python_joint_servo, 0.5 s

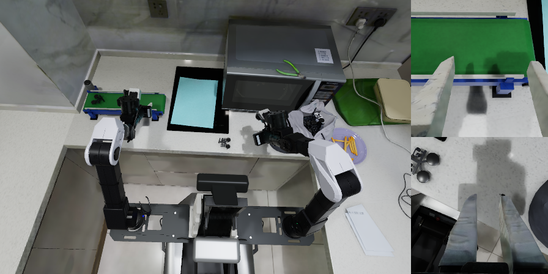R joints 21 103 -52 3 2 -2, 354 -179 136, 56 25 -79, 40 -92 0, 23. L joints 1 119 -51 -35 -4 -2, 479 336 138, 86 -4 -51, -4 -100 0, 65. Camera -105 49 970, 46 0 -89, 3 -100 2
right.servo_j([0.372, 1.796, -0.916, 0.050, 0.026, -0.027])
right.gripper.move(0.023)
left.servo_j([0.012, 2.085, -0.894, -0.619, -0.076, -0.027])
left.gripper.move(0.065)

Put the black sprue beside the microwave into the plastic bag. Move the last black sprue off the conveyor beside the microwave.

right.servo_j([0.510, 1.846, -0.862, -0.107, 0.015, -0.002])
right.gripper.move(0.024)
left.servo_j([0.179, 2.130, -0.978, -0.570, -0.078, -0.015])
